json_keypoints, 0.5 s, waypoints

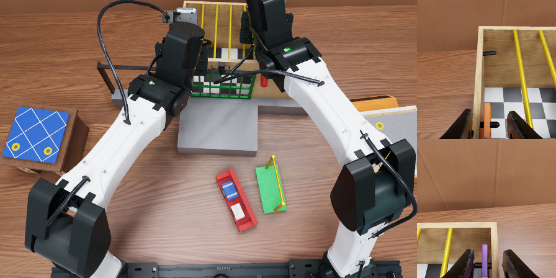R 548 -98 242, 85 -6 -53, -7 -100 0, 25. L 483 73 236, 84 -6 -54, -6 -100 0, 25. Camera 32 31 893, 33 0 -94, -2 -100 0
{"right": {"points": [446.9, -90.6, 305.8, 550.1, -75.9, 242.3, 546.7, -120.3, 242.2]}, "left": {"points": [382.4, 79.3, 300.4, 481.8, 50.3, 235.9, 484.7, 95.0, 235.8]}}

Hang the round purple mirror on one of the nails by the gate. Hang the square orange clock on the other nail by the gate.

{"right": {"points": [447.0, -89.7, 305.1, 549.8, -73.7, 241.4, 547.1, -117.5, 241.2]}, "left": {"points": [382.6, 79.6, 300.5, 482.1, 51.1, 236.0, 485.0, 94.7, 236.0]}}
